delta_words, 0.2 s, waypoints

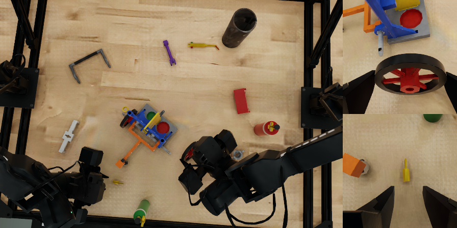R -195 709 -109, 48 87 -10, -23 1 -97, 29. L 57 694 -24, -57 77 28, 69 26 67, 68. Camera 756, 0 99 12, 100 0 0

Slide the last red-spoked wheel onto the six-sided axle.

R tipaway 0 close 1 L left 16 down 2 near 11 tipaway 7 tipleft 7 close 41
